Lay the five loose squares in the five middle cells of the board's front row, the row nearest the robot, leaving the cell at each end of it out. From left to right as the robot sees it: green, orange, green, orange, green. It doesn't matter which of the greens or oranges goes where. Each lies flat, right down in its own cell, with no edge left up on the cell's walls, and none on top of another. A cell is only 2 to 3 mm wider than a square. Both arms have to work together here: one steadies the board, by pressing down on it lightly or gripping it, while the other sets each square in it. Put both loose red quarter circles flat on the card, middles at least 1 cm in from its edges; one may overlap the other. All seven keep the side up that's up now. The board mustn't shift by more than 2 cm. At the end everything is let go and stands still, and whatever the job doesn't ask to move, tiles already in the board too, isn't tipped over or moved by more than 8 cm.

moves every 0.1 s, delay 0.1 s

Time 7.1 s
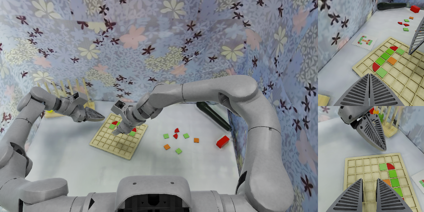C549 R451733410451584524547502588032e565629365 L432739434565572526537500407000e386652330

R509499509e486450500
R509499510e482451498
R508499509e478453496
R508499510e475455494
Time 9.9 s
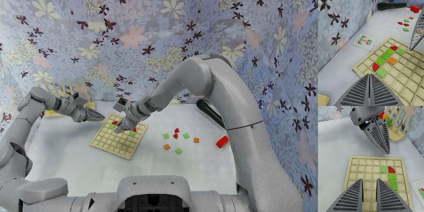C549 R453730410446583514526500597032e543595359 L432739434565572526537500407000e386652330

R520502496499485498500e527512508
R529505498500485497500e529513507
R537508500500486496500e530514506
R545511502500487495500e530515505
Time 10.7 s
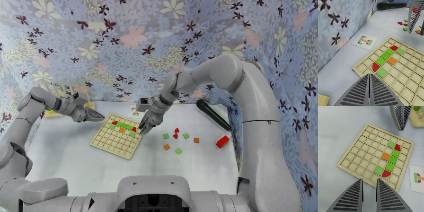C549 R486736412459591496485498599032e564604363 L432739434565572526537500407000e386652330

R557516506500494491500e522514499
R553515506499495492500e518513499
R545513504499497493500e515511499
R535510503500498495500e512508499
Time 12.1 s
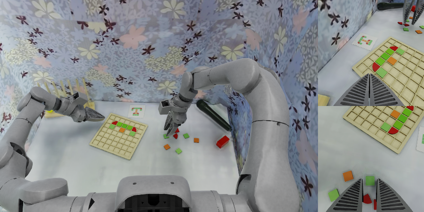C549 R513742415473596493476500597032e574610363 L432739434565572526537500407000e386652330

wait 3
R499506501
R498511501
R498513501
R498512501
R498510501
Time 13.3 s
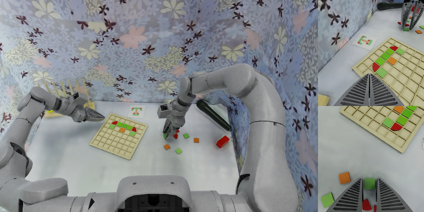C549 R512749415473596493475500597032e573615364 L432739434565572526537500407000e386652330

R502501501
hold
hold
R501501501500500500481
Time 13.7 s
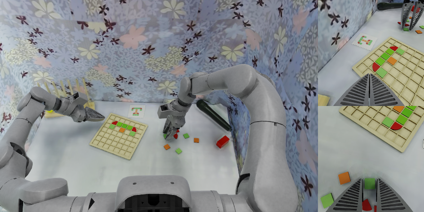C549 R512749415473596493476500597032e574616363 L432739434565572526537500407000e386652330

R501501500500500500481
R501500501500500500489
R501500501500500500493
R501500501500500500493
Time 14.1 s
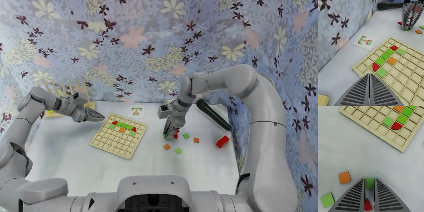C549 R512749415473596493476501597021e574616363 L432739434565572526537500407000e386652330

R500500500500500500493
R500496500
R500492500
R500482500
R501475502
R500481503
R499491502
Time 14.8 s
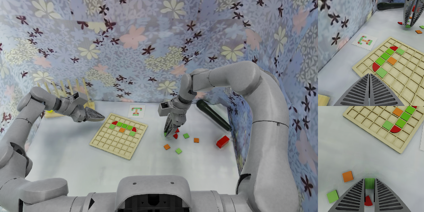C549 R512744415474596493475501597021e574613363 L432739434565572526537500407000e386652330

R498496501
R498497501
R499497501
R499497501
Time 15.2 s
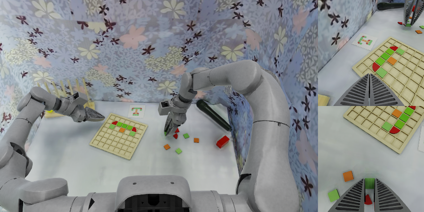C549 R512743415474596493475501597021e575612363 L432739434565572526537500407000e386652330

R499497501
hold
hold
hold
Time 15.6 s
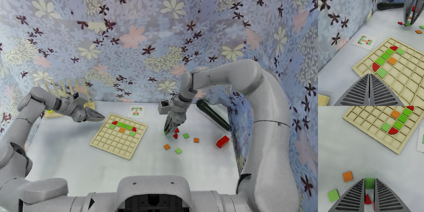C549 R512743415473596493476501597021e574611363 L432739434565572526537500407000e386652331

hold
R485498498500503501508 L501505501499500500508
R470496496500505501500 L503510501
R466495496501505500500 L504510501
R467497496501506499500 L502508501
R466498496501507500500 L500508500
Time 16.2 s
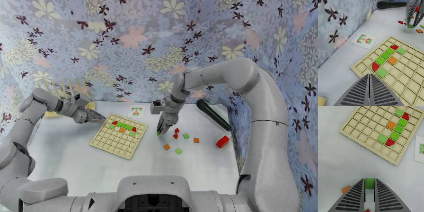C549 R499741413472596495484500599021e569610363 L433743434565571525537499407000e387653332

R465499495500507500500 L499508500e501494505
R478500497500504499500 L499506500e501492505
R477502497500505499500 L495497505
R470503496500507500500 L497498504
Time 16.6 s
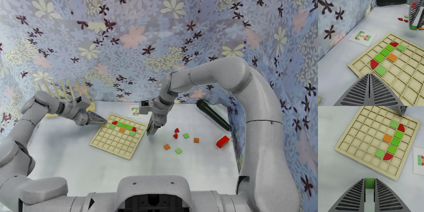C549 R488739412471596498493500600021e563610364 L433745433565572525536499407000e388652333

R464503494500507500500 L499502501
R478504496501505500500
R477504496501505500500 L500501501
R470504495500507500500 L499502501e501494504
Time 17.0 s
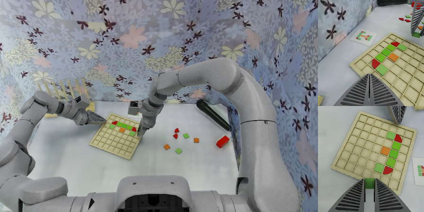C549 R477739410470595501503500600021e556611365 L433746434565572525537500407000e388651334

R464503494500507500500 L498502500e501493504
R478504495500504499500 L495499502
R477505495500504499500 L495500502
R469505496500507500500 L497501501
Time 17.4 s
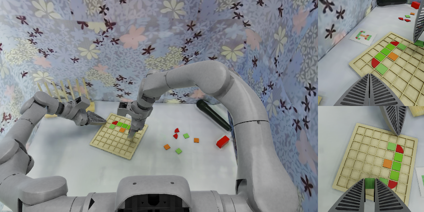C549 R465739408470595504511500599021e548614365 L433747433565572525537499407000e388650334

R463505494500508500500 L497502500
R478506495500505500500 L498502500
R477506495500504500500 L498502500
R470506495500506500500 L498502500e501494504
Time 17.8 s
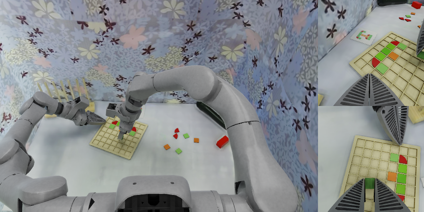C549 R455740406470595506519500598021e541618364 L432747434565571525537500407000e388650335

R462507493500507500500 L498503499e501493504
R476507494500505500500e482524496 L496502500
R500500500500500500500 L500500500500500500500
R500500500500500500500 L500500500
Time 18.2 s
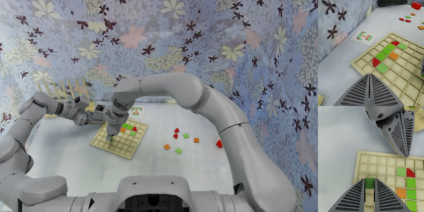C549 R444740404470595508526501597021e533624362 L432746434566571526536500407000e388650335

R496500500
R494500499
R499502500
R500502500
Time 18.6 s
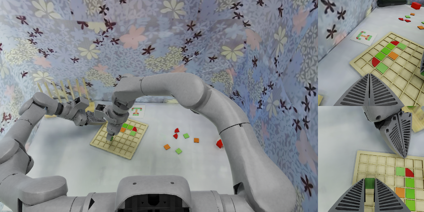C549 R443739405470595508526500597021e533624363 L432747433566571526536500407000e388650335

R500503499
R500503499
hold
hold
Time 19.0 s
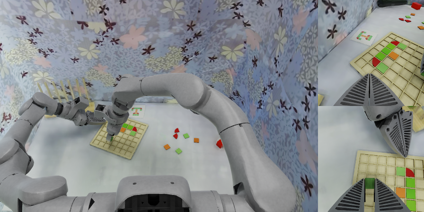C549 R443740404470595508526500597021e533625362 L432746434566571526537500407000e388650335

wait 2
R488503498500502500500
R478505497500504500500 L500500500
R478505493499504500500 L500501500
R484508494500503500500
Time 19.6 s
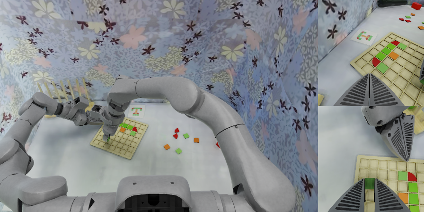C549 R437741404470595510530500595021e528629360 L432746434566570526537500407000e388650335

R487509495500503500500e488522493 L500501500
R489509495e488523493 L499501499e500494503
R495511496499502499500 Le500493503
R495508497 L496500501
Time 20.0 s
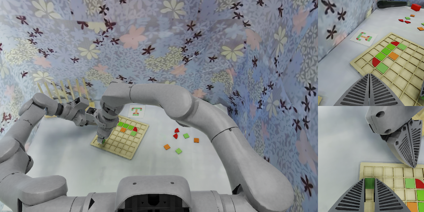C549 R433744403470595511533500594021e524635358 L433747434567570526537500407000e389649335

R496505498500501500500
R499506499
R499506499500501500500e497513496 L499501499
R498506499e496514495
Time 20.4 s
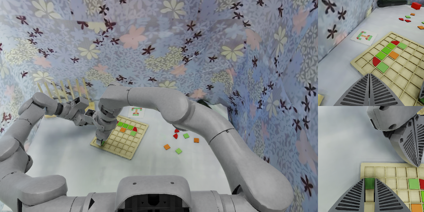C549 R431746402470595511534500594021e522638356 L432747434566570526537500407000e389649335

R503509499499502499500
R503505501
hold
hold
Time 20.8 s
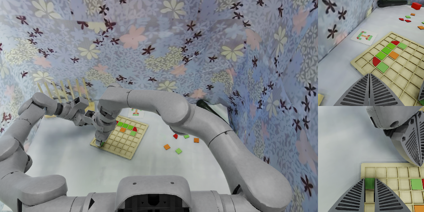C549 R431747402471595511536500593021e521641355 L432747434566570526537500407000e388648336

hold
R502500500
R503500500500498500500
R503500500
R503500500
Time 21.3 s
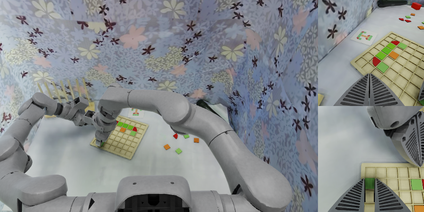C549 R431747402470595511535500594021e521641356 L432747434566570526537500407000e388648336

R502500500
R502500500
R502500501
R502500501
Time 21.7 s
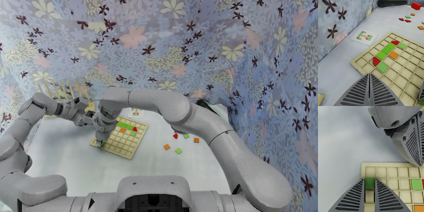C549 R431747402470595511535500594021e522641356 L432747434566570526537500407000e388648336

hold
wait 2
R502500501
hold
hold
